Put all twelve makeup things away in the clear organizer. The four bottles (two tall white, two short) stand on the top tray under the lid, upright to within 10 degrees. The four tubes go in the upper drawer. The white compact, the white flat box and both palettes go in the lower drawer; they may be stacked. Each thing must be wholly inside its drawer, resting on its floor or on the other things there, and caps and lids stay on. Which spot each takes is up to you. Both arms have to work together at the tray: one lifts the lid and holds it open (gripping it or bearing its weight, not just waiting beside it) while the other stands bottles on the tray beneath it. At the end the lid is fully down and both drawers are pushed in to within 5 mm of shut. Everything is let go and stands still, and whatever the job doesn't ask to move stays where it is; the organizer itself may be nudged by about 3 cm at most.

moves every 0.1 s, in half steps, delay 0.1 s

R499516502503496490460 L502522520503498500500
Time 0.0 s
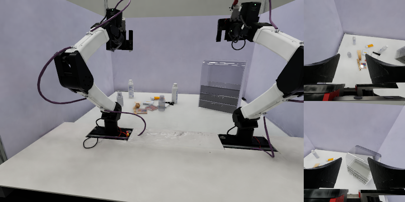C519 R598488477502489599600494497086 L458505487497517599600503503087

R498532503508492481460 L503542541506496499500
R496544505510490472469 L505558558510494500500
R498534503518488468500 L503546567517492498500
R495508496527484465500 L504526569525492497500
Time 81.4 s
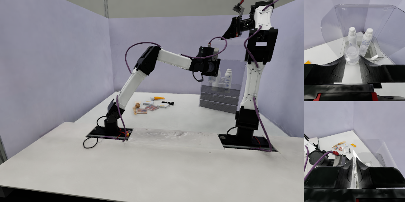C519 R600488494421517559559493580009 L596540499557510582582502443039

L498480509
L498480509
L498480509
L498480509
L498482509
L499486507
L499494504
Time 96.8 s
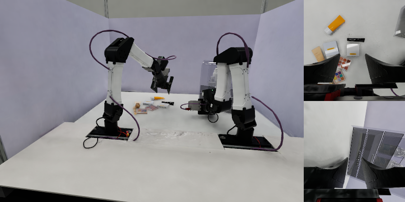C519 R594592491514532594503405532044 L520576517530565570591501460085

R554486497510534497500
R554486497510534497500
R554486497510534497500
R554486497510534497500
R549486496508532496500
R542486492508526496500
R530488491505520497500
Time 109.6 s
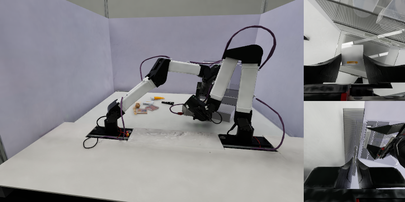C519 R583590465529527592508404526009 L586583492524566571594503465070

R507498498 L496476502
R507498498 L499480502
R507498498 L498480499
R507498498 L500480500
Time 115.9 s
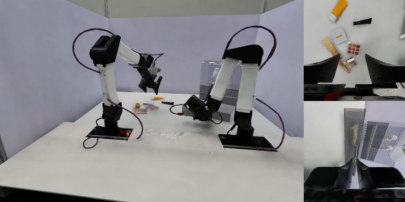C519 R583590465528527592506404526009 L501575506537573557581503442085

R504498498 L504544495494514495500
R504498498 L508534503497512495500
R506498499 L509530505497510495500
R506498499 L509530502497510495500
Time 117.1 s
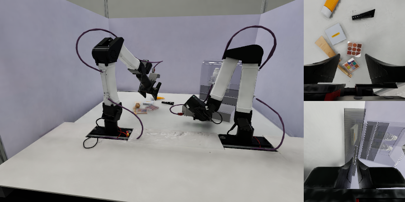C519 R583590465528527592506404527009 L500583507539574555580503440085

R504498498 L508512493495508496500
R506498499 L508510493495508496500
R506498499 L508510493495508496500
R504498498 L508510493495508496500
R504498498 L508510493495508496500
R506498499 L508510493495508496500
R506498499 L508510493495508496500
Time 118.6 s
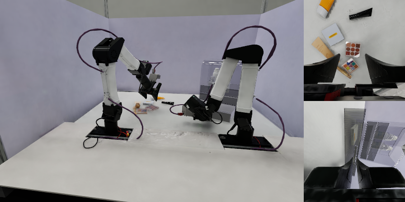C519 R583590465528527592506404527009 L501584506542574552578500437084

R504498498 L517574524504510495494
R506498499 L517580526505510494500
R506498499 L517554524508508493500
R504498498 L517528524511506493500
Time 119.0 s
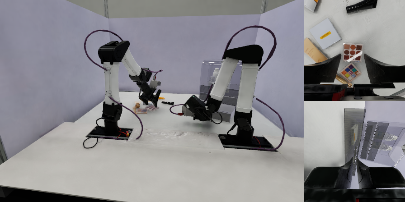C519 R583590465528527592506404527009 L502600508544575549575499434078

R504498498 L514508518511504493500
R504498498 L512504514509502495500
R506498499 L507506508505502497500
R506498499 L503508505
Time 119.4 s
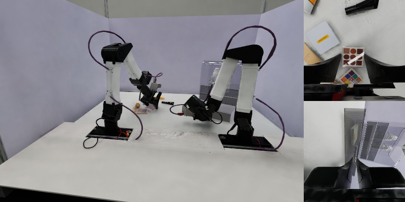C519 R583590465528527592506404527009 L503600510546572551574500433078

R504498498 L502506501501502498478
R504498498 L501506498498500499478
R504498498 L500506497498500499484
R506498499 L498506496497500500484
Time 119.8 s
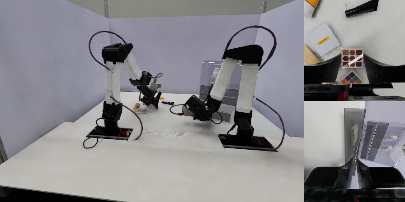C519 R583590465528527592506404527009 L504600511547571552574500433073

R506498499 L498508496497500500484
R506498499 L498470496
R504498498 L500434497
R504498498 L527410491497498500490
R504498498 L559388490501496498490
R504498498 L586396489505494497490
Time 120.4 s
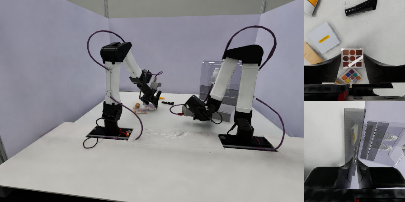C519 R583590465528527592506404527009 L505594510546573551574500433073

R504498498 L597424480504492498490
R504498498 L589450478501488498490
R506498499 L581460485500484500490
R504498498 L581464490501482498490
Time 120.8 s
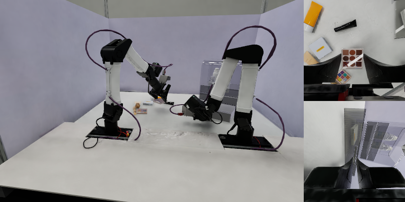C519 R583590465528527592506404527009 L521586505549571550572500430073

R504498498 L583466492500482500490
R506498499 L583464492501480498490
R504498498 L589462491501482498490
R504498498 L587460490502482497490
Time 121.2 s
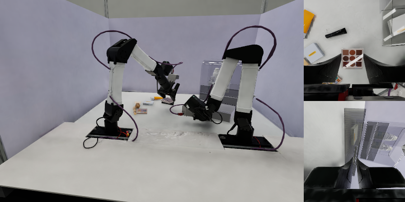C519 R583590465528527592506404527009 L535583503547572552574501433073

R504498498 L586462491502482497490
R504498498 L584462490501482498490
R504498498 L583464489501482498490
R504498498 L584462487503482500490
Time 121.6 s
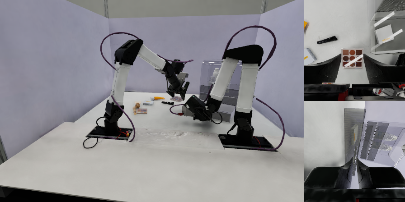C519 R583590465528527592506404527009 L550580500546571553576500435073

R503498500 L581464485503482500490
R503498500 L581464485503482500490
R503498500 L581464485503482500490
R503498500 L578464485503482500490
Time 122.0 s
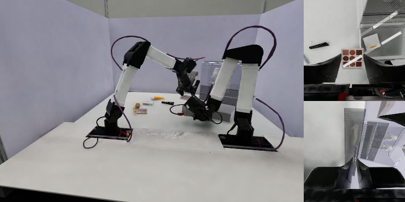C519 R583590465528527592506404527009 L564577497544571555578500437073

R503498500 L578466485503482500490
R503498500 L576466481502484501490
R503498500 L573468481502484501490
R503498500 L563470481502484504490
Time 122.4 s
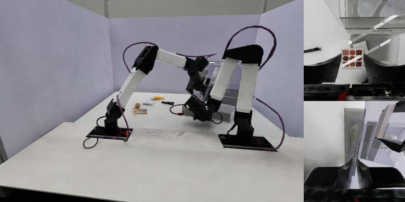C519 R583590465528527592506404527009 L582574495544569557579499439073

R503498500 L541476484502484504490
R503498500 L516498490501486506490
L498516493502486507490
L495520496502488504490
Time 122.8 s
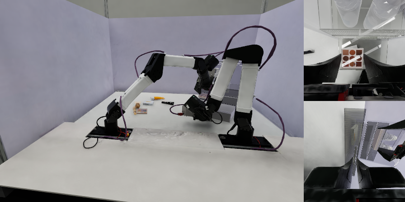C519 R583590465528527592506404527009 L587575492542571557580500441073

L500516500504488501490
L503514500504490501490
L504516501504492501490
L506518502506492499490
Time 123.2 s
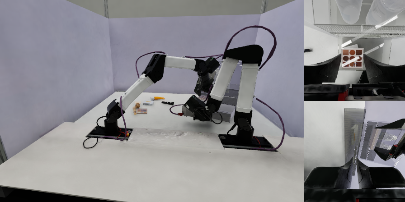C519 R583590465528527592506404527009 L587578492540571558581501442073

L506516502504492498490
L507512501504492498490
L507506501505492497490
L506502502505492497490
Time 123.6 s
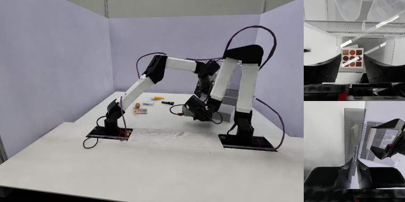C519 R583590465528527592506404527009 L588581492540572557582501442073

L504496501505492497490
L503492500505492497490
L503494500506492499490
L503494500506492499490
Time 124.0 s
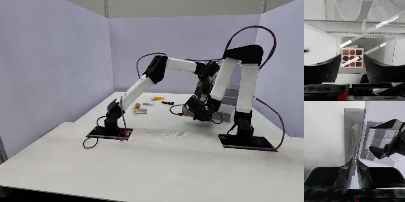C519 R583590465528527592506404526009 L588581493540571558582501442073

L501494498506492499490
L503490500504492498490
L503486500505492497490
L502484501505492497490
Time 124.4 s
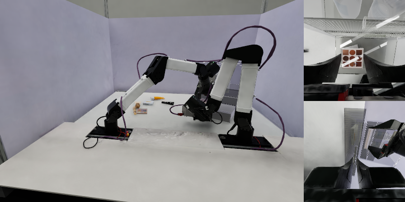C519 R583590465528527592506404526009 L588582492539572558582501443073

L502484501505494497490
L503484500505494497490
L502486501505494497490
L502486501505494497490
L502486501505494497490
L500486500506494499490
L500486500506494499490
L500486500504494498490
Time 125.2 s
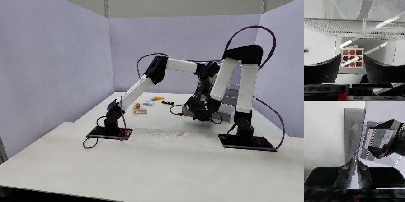C519 R583590465528527592506404526009 L588582493539571558582502443073

L501486498504494498490
L501488498504494498490
L501486498504494498490
L500486500504494498490
L500486500504496498490
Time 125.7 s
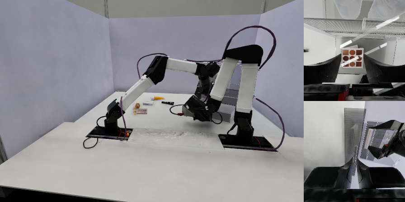C519 R583590465528527592506404526009 L588582493539571559582502443073

L500488500504496498490
L500488500504496498490
L500488500504496498490
L501514498504500498490
L502540497505504497490
L504542495505504497490
L510512497508504493490
L524468501510502485490
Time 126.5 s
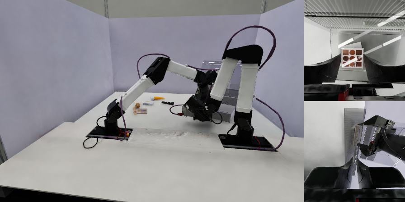C519 R583590465528527592506404526009 L587594492538572558582503443073

L517470501509502489490
L510472500506502492490
L506474499505502494490
L503474500505502497514
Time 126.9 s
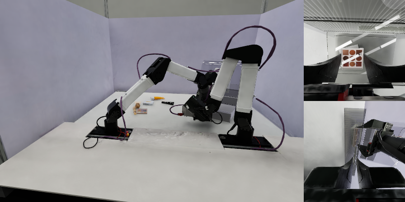C519 R583590465528527592506404526009 L589594492540570559582502442073

L501474498504502498511
L500474497504500498510
L498474499
L498474499
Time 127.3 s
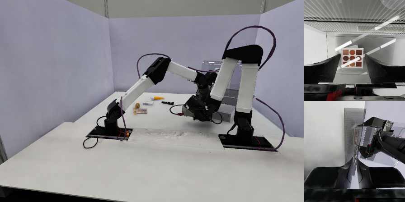C519 R583590465528527592506404526009 L589594492540570559582502442084

L498474499
L497436500
L494398501501502498500
L469388506501510498500
L446382513502518497500
L426404510501524498500
L413426523500528497500
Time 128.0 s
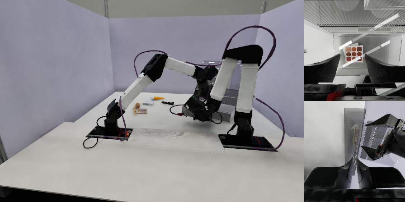C519 R583590465528527592506404526009 L582583491542571556578503438084

L420442531502530494500
L420458526502534494500
L452466516502528494500
L457460512502530491500
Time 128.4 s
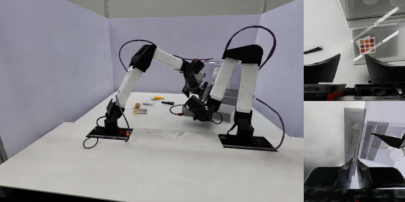C519 R583590465528527592506404526009 L567579496547572551571503430084

L454454512503532490500
L432460512502536491500
L446458513502528491500
L450452519503530490500
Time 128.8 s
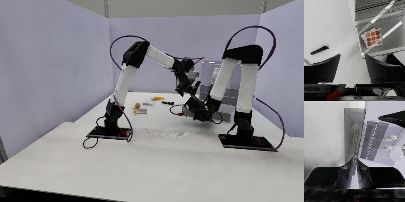C519 R583590465528527592505404526009 L556577499552572545564502423084

L452458513503534490500
L431468509501538493500
L445472508501530496500
L446468513502532494500
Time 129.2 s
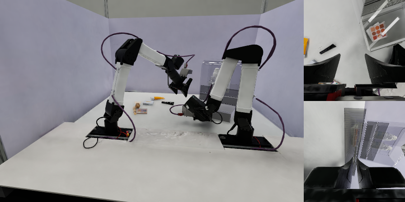C519 R583590465528527592505404526009 L546573504559570540555501417084

L446472511502536494500
L429484510498540496500
L439486506497532498500
L440486508497534498500
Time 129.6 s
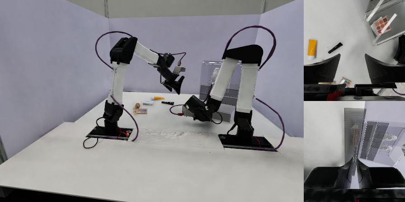C519 R583590465528527592505404526009 L537572509563569535547502412084

L443490504495540496500
L434492509495546496500
L447490506495536496500
L450490514497538495500
